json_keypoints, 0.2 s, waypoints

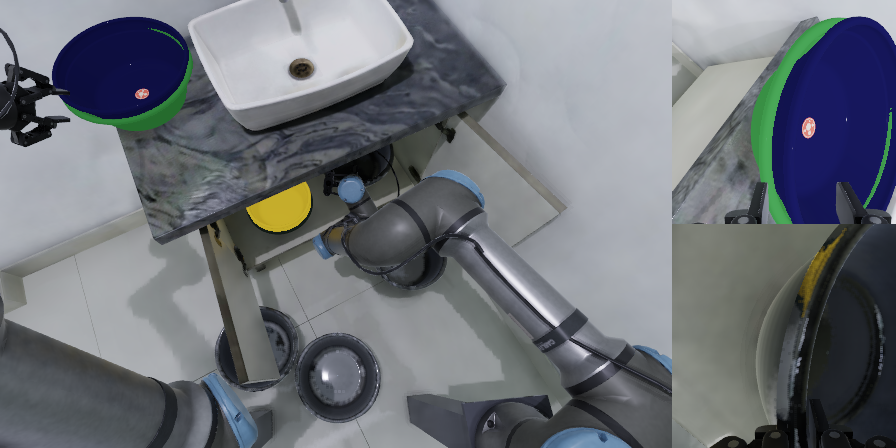R 795 -116 -429, 54 -9 -83, 81 -21 55, 15. L 690 498 176, 62 -26 -74, 67 -31 68, 47. Camera 155 4 752, 38 -4 -93, -9 -100 0
{"right": {"points": [729.5, -104.6, -328.9, 780.6, -112.1, -438.6, 808.8, -119.4, -419.4]}, "left": {"points": [615.1, 529.3, 264.4, 712.6, 487.1, 199.1, 667.6, 508.0, 153.4]}}

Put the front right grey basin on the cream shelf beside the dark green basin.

{"right": {"points": [729.4, -106.1, -331.7, 786.7, -114.7, -437.2, 803.1, -118.8, -426.1]}, "left": {"points": [615.1, 529.1, 264.5, 712.6, 487.0, 199.3, 667.4, 507.9, 153.3]}}
